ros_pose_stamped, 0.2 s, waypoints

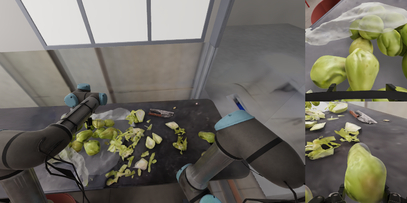R 409 -525 55, 47 57 -68, 75 -67 -4, 64. L 550 404 153, -35 19 -92, 73 67 -14, 87. Camera -44 -50 974, 70 -5 -71, -8 -100 -1
right_pose: {position: {x: 0.4092, y: -0.5249, z: 0.0551}, orientation: {x: -0.839, y: -0.367, z: -0.359, w: 0.180}}
right_gripper: {position: 0.0640}
left_pose: {position: {x: 0.5502, y: 0.4045, z: 0.1531}, orientation: {x: -0.407, y: -0.890, z: -0.014, w: 0.202}}
left_gripper: {position: 0.0871}

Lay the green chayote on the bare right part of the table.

right_gripper: {position: 0.0241}
left_pose: {position: {x: 0.5504, y: 0.4098, z: 0.1532}, orientation: {x: -0.405, y: -0.892, z: -0.013, w: 0.201}}
left_gripper: {position: 0.0874}
